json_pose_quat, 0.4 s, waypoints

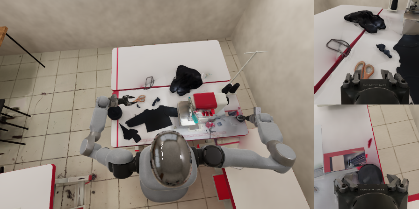R 309 -722 15, 35 -6 -94, -17 -99 0, 86. L 544 205 80, 28 -77 -57, -94 -34 0, 51. Camera -26 36 1285, 39 -2 -92, -9 -100 -2
{"right": {"position": [0.309, -0.722, 0.015], "rotation": [0.013, 0.980, -0.085, 0.178], "gripper": 0.086}, "left": {"position": [0.544, 0.205, 0.080], "rotation": [0.268, 0.724, -0.509, 0.381], "gripper": 0.051}}

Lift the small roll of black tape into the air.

{"right": {"position": [0.306, -0.722, 0.003], "rotation": [0.014, 0.981, -0.085, 0.176]}, "left": {"position": [0.544, 0.206, 0.080], "rotation": [0.268, 0.725, -0.508, 0.381]}}
